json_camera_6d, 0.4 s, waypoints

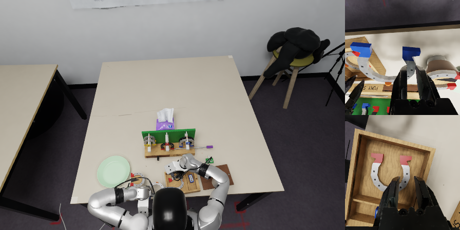R 16 333 1103, -35 64 68, -39 -76 52, 22. L -125 397 1032, 6 30 95, -100 1 6, 12. Camera 1150, -1 -57 -82
{"right": {"position": [0.016, 0.333, 1.103], "rotation": [-0.849, 0.083, -0.521, -0.392, -0.761, 0.517], "gripper": 0.022}, "left": {"position": [-0.125, 0.397, 1.032], "rotation": [-0.012, 0.952, -0.305, -0.998, 0.007, 0.062], "gripper": 0.012}}

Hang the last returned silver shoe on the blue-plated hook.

{"right": {"position": [0.024, 0.322, 1.050], "rotation": [-0.629, -0.379, -0.679, -0.267, -0.715, 0.646], "gripper": 0.030}, "left": {"position": [-0.068, 0.324, 1.004], "rotation": [-0.123, 0.983, -0.137, -0.845, -0.032, 0.534], "gripper": 0.000}}
